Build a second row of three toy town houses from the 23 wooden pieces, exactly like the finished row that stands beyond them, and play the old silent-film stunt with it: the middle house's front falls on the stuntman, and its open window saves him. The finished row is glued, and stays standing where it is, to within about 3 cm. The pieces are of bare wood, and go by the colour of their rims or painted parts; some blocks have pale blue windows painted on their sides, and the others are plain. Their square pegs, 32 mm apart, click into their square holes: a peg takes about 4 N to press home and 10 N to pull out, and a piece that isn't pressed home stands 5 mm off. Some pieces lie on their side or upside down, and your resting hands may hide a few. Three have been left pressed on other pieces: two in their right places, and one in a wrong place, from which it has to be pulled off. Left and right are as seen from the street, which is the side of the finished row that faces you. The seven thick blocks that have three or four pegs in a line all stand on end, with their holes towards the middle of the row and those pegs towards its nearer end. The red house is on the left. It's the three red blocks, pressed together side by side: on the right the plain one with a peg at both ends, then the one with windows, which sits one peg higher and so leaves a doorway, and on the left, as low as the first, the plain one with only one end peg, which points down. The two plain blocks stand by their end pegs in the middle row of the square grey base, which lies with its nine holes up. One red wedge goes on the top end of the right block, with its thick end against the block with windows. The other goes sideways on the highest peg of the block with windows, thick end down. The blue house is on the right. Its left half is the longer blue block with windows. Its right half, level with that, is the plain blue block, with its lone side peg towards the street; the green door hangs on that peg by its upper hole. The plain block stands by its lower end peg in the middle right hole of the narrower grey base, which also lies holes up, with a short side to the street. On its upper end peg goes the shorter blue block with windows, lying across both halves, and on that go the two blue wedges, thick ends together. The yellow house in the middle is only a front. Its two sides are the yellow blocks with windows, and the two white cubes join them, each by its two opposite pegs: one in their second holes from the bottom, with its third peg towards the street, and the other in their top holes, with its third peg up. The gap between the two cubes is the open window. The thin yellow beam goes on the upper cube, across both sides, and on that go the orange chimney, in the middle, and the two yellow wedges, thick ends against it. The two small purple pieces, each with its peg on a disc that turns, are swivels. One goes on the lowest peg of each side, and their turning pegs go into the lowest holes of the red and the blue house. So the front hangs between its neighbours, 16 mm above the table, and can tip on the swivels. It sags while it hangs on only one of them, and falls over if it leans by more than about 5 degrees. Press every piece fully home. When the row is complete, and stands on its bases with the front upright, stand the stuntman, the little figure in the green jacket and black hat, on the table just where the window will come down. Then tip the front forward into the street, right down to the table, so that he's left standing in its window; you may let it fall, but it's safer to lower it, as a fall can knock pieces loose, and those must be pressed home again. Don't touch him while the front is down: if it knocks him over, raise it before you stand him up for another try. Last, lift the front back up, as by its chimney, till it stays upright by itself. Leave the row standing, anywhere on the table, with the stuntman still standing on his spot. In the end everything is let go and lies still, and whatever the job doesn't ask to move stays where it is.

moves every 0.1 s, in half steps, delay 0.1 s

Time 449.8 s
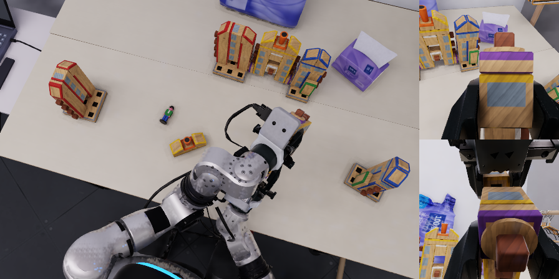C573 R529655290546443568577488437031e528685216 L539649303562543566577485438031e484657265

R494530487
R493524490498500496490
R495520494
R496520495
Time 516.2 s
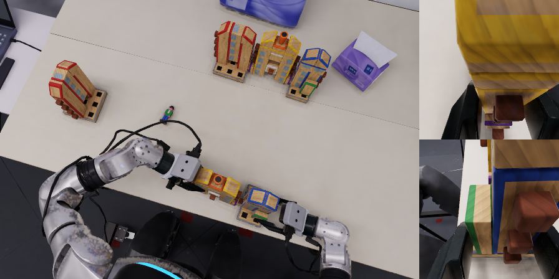C573 R526702267415541532536502593047e552664213 L496691280576557470464499407031e420664272

L491504509499494503490
L495504507499494503490
L496504506
L497506504
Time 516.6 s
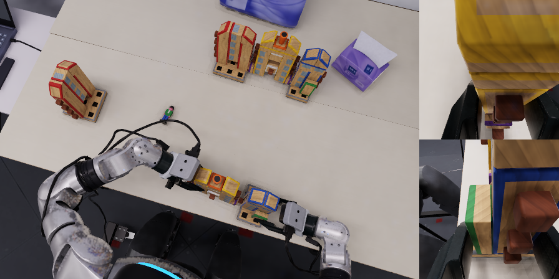C573 R526702267415541532536502593047e552664213 L496690280577557470464500407031e420664272

L499506503
Re505490502 L501504502
Re506490504 L501504502
R497500499 L502502499
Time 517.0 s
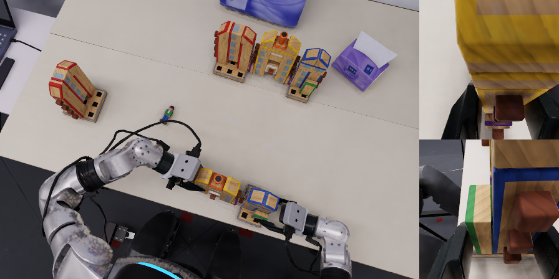C573 R526702267415542531535502594047e552664213 L496691280577557471465499406031e420664272

L502500499498500501490
hold
hold
L496502502
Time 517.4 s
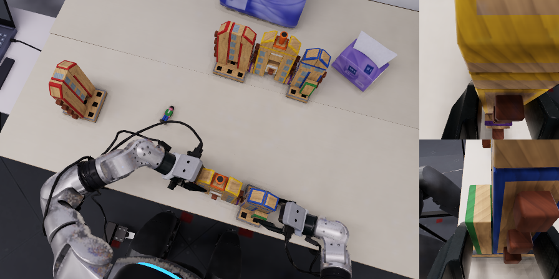C573 R526702267414541532535502594047e553663214 L497691280577557471465500406031e421664272

hold
hold
hold
hold
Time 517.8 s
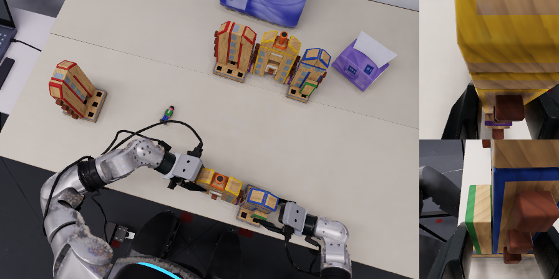C573 R526702267415541532535501594047e553663214 L497691280577557471465499406031e421664273

hold
R498498501 L503498496
R495496503501498502490 L507496492499502498490
R493496504 L511494490
R491494504 L512492488
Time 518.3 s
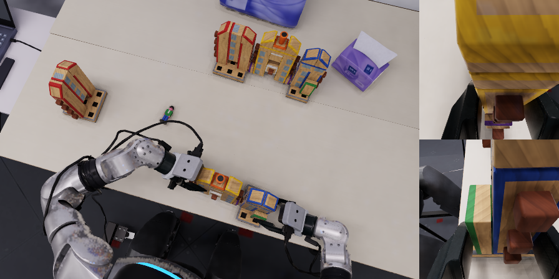C573 R526702267415541531535502594047e553663214 L497691280576558471466498406031e421664273

R489494505504498503490 L515490486500504496490
R487492504504496505490 L518488482499504494490
R487492504504496505490 L518488482498504492490
R483492506505496506490 L518486482500506491490
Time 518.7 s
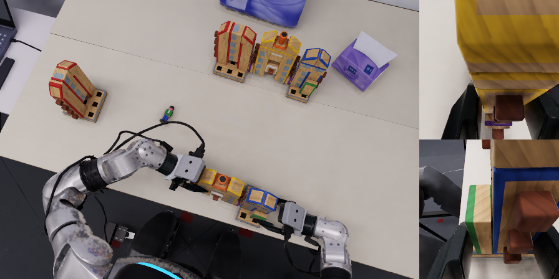C573 R525702267414541531535502594047e553663214 L498690280576558471466497406031e422665273

R481490507505496506490 L518484482500508491490
R479490508508496507490 L519482480499508489490
R478488509508494507490 L520480477498508487490
R500500500500500500490 L500500500500500500490
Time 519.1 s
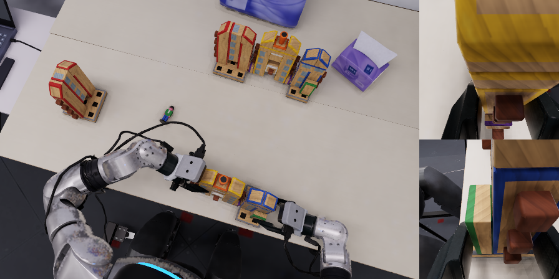C573 R525702267414541531535502594047e553663214 L498690279576558471466497406031e422665273

R500500500
R495500503
R496500502 L504498498
R496500502 L504498498
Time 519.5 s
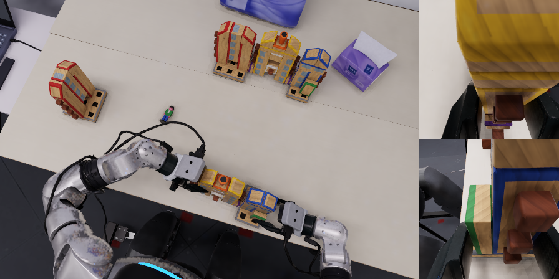C573 R525702267414541531535503594047e553663214 L498690279576558471466497406031e422664273

R496498502 L504498498
R498500501502500504490 L507498496
R500500500 L511496495503500501490
R504500500503500505490 L511496495
R504502500503500505490 L512496492504500503490
R503500501503500505490 L511496495504500503490
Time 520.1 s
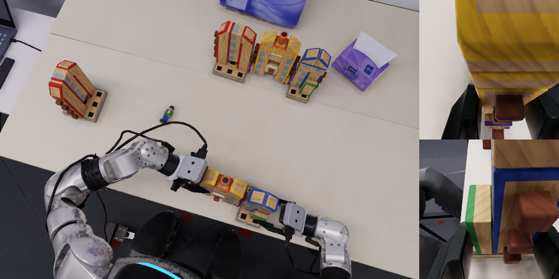C573 R526702267413539531534502594047e552663214 L499690279575560471466497406031e423664274

R502500499503500505490 L509496496
R500500500501500506490 L507496496504500503490
R500500500503502505490 L506496495
L505498496504500503519
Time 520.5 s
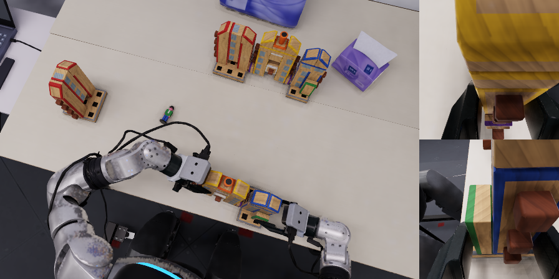C573 R526702267412537531534502594047e552664215 L499689279574562472466498406031e424664275

L505500496501500502519
L503502496501500502515
L495510507500496504500
L493508508500496504500
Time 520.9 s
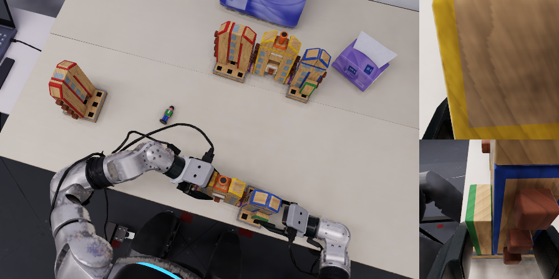C573 R526702267412536532534502594047e551665215 L501687277574560471464499407049e426664276

L493508508500496504500
L493508508500496504500
L486500512
L478490513
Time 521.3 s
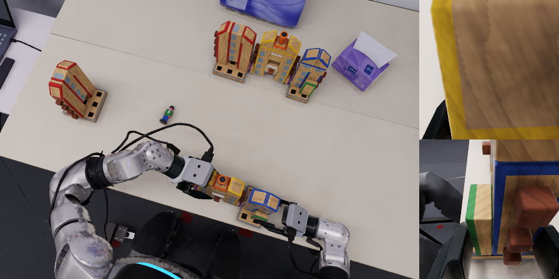C573 R526702267412535532535502594047e551665215 L501688278574561471465499406049e425663276

L475480512
L478478506
Re504492507 L483480502
Re504490509 L487484502
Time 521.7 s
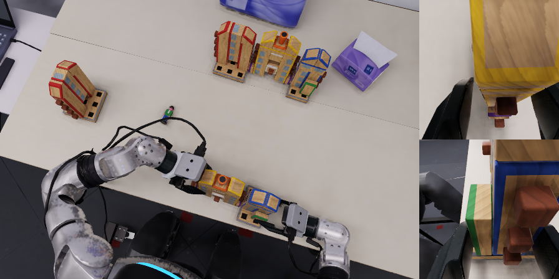C573 R526702267412535532535502594047e551665215 L496685280573563473466499406049e422661276

L489484501
L487486502
L487486502
L490488503
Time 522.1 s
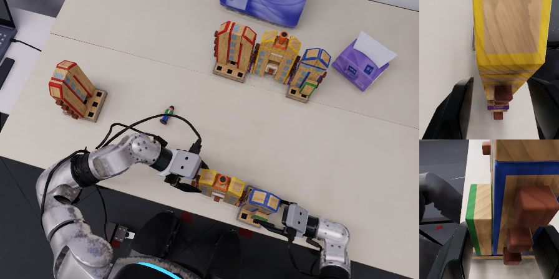C573 R526702267412535532535502594047e552664215 L494683281573562473466499406049e421659275

L496490500
L497496499
hold
hold
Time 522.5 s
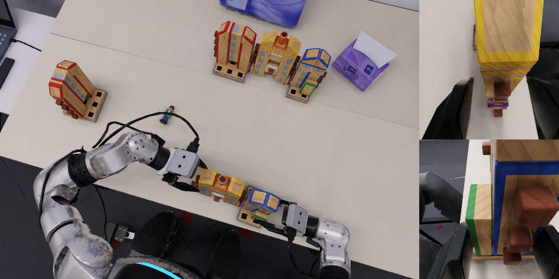C573 R526702267412535532535502594047e552664215 L494682281573562472466499406049e420659275

hold
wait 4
L487494506502492499500
L475490512503486496500
L454492520504474494507
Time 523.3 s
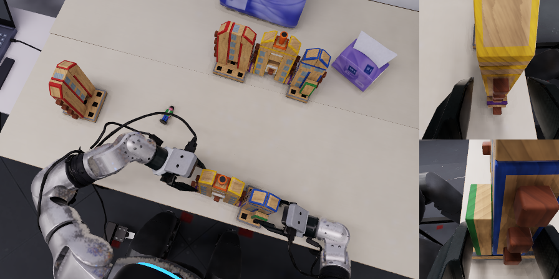C573 R526702267412535532535502594047e552664215 L492682281574562474468499405049e418658273

L444492527505468491507
L437490535508464489500
L437484540512462488500
L458484532511472490500
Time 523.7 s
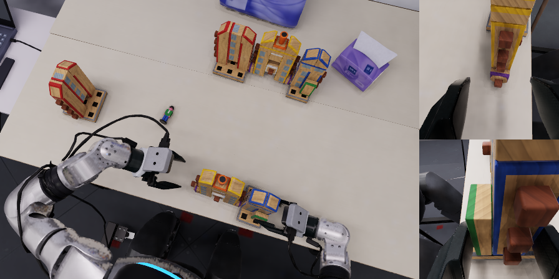C573 R526702267412535532535502594047e552664215 L480683285579560490488499401055e408657264

L456482533511472490500
L444488536511468490500
L450494529507474492500
L449488536512472492500
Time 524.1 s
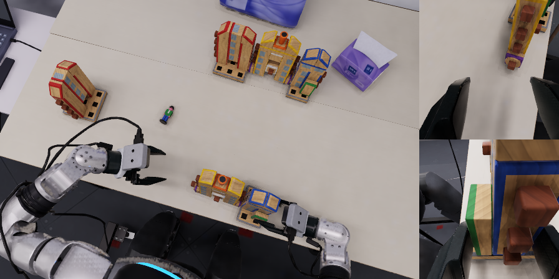C573 R526702267412535532535502594047e552664215 L471683290582557506507501400055e402656253

L437496540511466495500
L442502533507470496500
L442498535507470496500
L433500537507468496500
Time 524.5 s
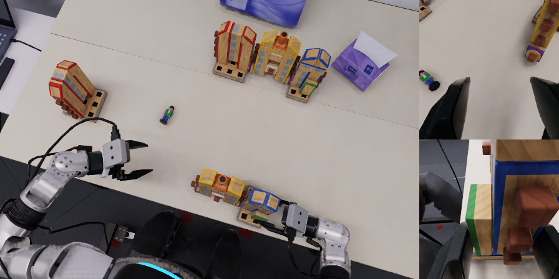C573 R526702267412535532535502594047e552664215 L462682295582552523524505403055e400658245

L441506529504472498500
L439504530505470497500
L431506532505466496500
L439506525503470496500
